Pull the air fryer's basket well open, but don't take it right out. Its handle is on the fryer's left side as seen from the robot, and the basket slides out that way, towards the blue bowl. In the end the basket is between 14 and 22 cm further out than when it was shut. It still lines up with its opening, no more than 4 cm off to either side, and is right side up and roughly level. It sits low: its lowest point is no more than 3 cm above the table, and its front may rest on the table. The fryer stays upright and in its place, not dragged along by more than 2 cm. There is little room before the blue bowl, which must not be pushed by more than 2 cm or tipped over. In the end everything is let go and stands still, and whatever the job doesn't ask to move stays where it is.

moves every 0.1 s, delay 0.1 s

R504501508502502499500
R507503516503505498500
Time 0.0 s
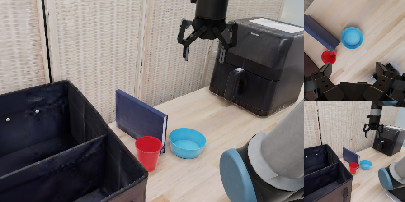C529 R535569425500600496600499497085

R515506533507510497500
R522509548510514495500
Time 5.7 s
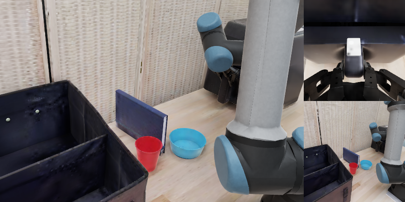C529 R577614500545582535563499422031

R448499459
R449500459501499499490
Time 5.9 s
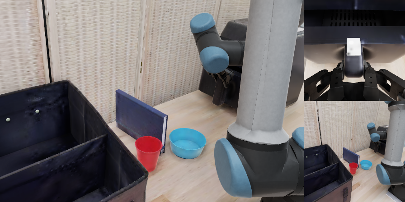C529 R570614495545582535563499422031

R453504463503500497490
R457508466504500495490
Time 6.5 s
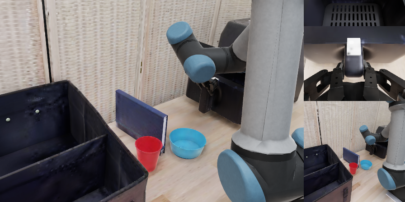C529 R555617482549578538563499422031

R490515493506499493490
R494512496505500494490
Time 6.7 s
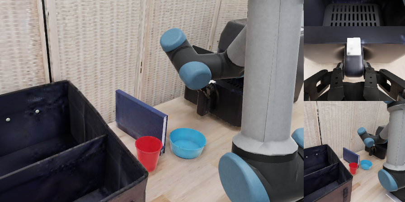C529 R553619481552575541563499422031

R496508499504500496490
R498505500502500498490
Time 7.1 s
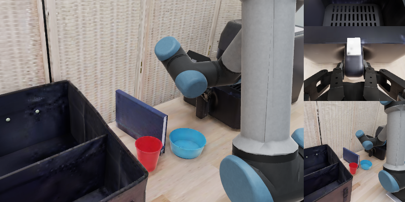C529 R552621480554572543563499422031

hold
hold
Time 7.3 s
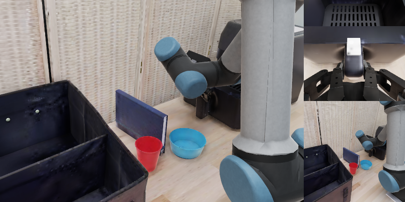C529 R552621480554572543563499422031

R499500501500500500540
R499500501500500500540
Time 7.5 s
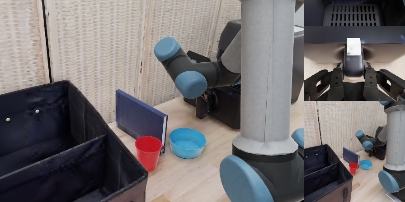C529 R552621480554572543563499422031

R499500501500500500540
R499500501500500500540
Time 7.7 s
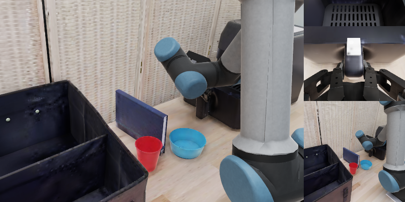C529 R552621480554572543563499422035

R498494499500500500540
R497488497500500500530
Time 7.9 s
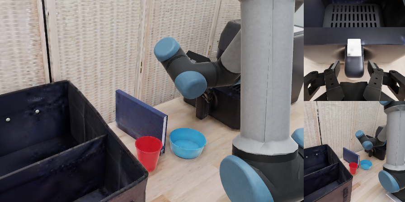C529 R552621480554572543563499422063

R492473493500500500515
R489458490500500500513
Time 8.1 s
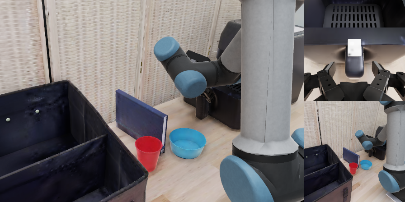C529 R552621480555572543563499422075

R485445487501500500505
R482436485
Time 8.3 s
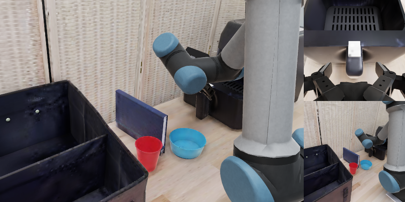C529 R550616479555572543563499422085

R483439485
R485445487
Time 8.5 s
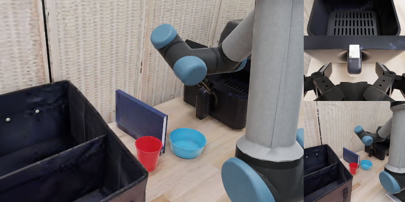C529 R548609477555572543563499422084

R489460490
R494474493
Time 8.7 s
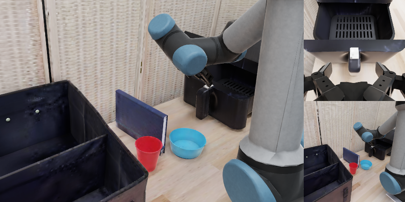C529 R546603476555572544563499422084

R497485496
R499492498
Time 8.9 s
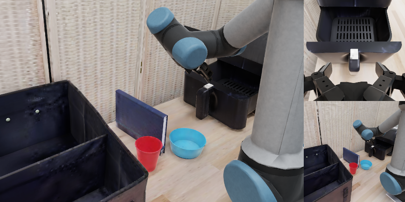C529 R545599475555571544563499422084

R499495499
R500497499
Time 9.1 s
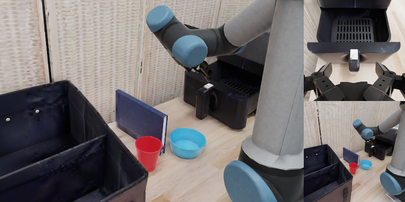C529 R545598475555571544563499422084

R500498499
hold
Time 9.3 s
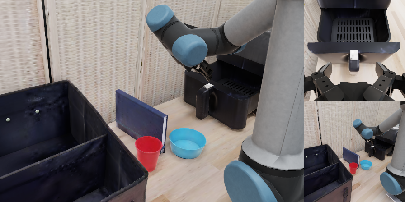C529 R545598474555571544563499422084

hold
hold
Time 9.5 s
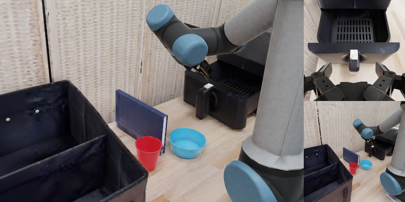C529 R545597474555571544563500422084

hold
hold
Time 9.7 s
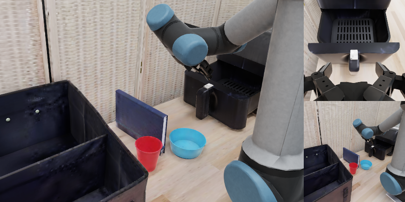C529 R545597474555571544563500422084

hold
hold
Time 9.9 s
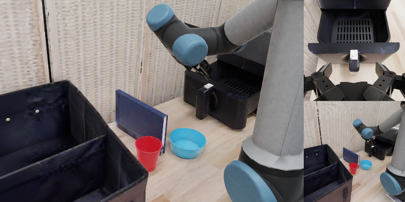C529 R545597474555571544563500422084

hold
hold
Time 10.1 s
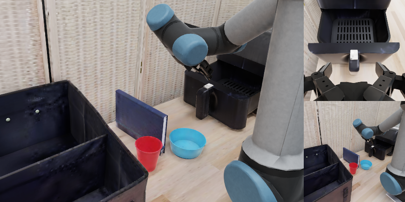C529 R545597474555571544563500422084

hold
hold
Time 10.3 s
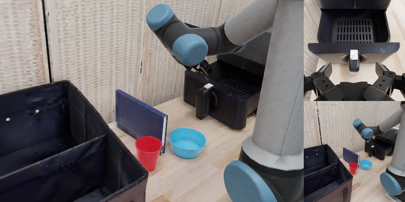C529 R545597474554571544563500422084

hold
hold
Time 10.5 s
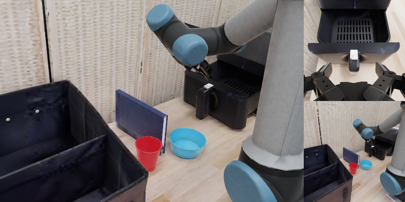C529 R545597474554571544563500422084

hold
hold
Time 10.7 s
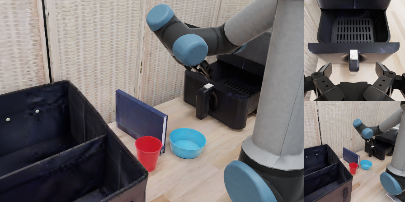C529 R545597474555571544563500422084

done
